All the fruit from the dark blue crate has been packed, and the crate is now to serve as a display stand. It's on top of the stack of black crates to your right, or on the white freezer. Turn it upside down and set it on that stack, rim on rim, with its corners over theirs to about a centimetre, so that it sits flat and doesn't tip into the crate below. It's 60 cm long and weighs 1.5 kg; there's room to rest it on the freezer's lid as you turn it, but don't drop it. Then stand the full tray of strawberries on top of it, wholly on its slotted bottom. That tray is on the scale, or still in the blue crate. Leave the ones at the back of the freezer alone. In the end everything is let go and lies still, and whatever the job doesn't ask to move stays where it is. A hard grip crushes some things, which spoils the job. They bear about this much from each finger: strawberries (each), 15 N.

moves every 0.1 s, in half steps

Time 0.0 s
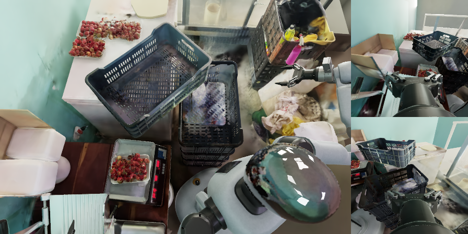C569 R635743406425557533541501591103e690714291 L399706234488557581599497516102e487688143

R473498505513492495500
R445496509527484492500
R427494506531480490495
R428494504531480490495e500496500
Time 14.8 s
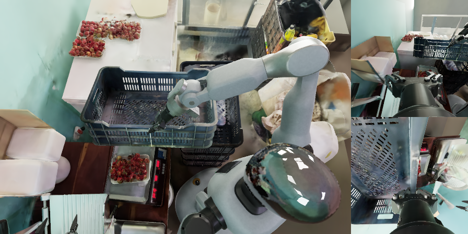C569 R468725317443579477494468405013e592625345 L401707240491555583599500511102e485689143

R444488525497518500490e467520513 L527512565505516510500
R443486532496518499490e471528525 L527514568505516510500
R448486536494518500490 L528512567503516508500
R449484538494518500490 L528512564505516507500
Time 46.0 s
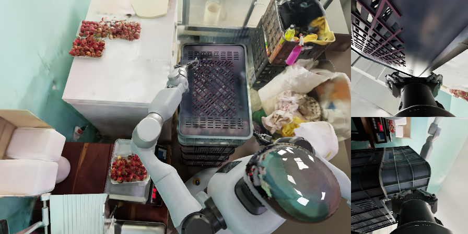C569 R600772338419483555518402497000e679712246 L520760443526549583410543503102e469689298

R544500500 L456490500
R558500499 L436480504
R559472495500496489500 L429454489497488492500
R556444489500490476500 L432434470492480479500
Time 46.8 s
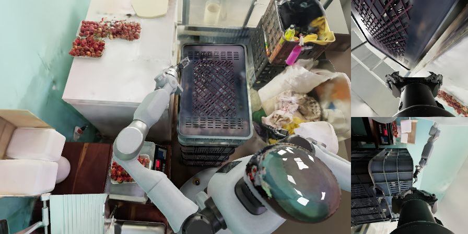C569 R611754339412493547505400493000e683690248 L507749431526553581422560486102e455683286

R471436520508490494500 L450478454488482486500
R471440520508490494500e495486493 L456480457490484488500
R467442518508490497500e495496490 L453482457490482488500
R461442521511490497500 L450488451490480488500
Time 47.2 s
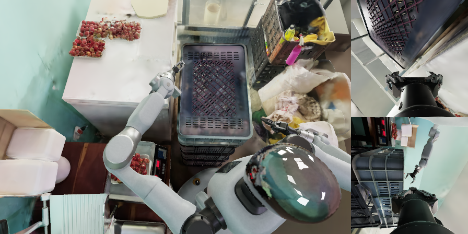C569 R604743343409493541502401487000e683686248 L501747420523558578431566472102e449681279

R460444520510490498500 L450488451490482488500
R457448517508490497500 L451492450488482489500
R453450516508488497500 L450494448488480489500
R452452513508488497500 L451494452491480489500
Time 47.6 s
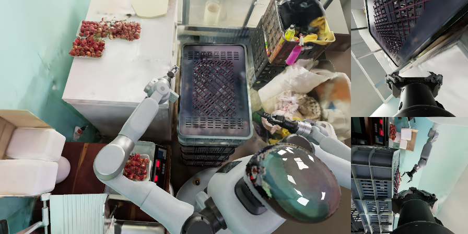C569 R596733347406493534501402481000e684686251 L494747409520563575441569458102e443679270

R448456512506488497500e509510517 L451496450491480489500
R441458511506486497500e511514524 L451498444488480489500
R441460511506486497500 L453496448488480489500
R437468507503486497500 L454496450490480491500
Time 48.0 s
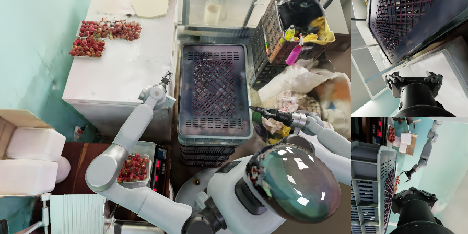C569 R586726349404494527500402479000e686687255 L489748399517567572452570447102e439679263

R434472504501486499500 L452498445490478491500
R435474503501486499500 L453500448490480491500
R434480501500484497500 L454500447491480489500
R429484500498484496500 L452500443491476489500
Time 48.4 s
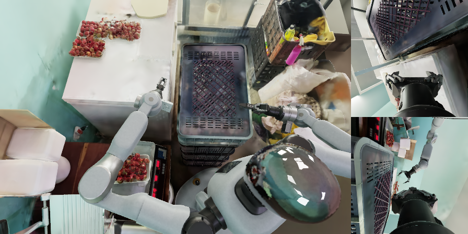C569 R571722351401497517500402480000e691689268 L482749387514571569467569435102e435679253

R432486497498484496500e516522569 L454500444490478491500
R432490494497484497500e513524572 L458500445490478491500
R428494496497486497500 L454500444491476489500
R432496494496486496500 L457502444493478490500
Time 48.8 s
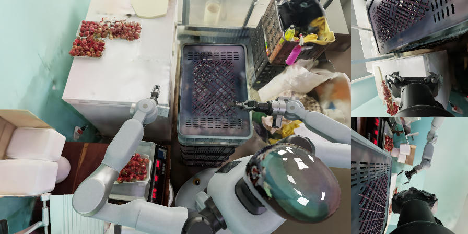C569 R558721350400500507499402482000e693693284 L476750375511575565482566427102e432679244

R430500490494486495500 L458502442491478492500
R429502492494486495500 L458502439490476491500
R432502489496486496500 L458500445493478490500
R432504489495486493500e487512594 L459502444493476490500
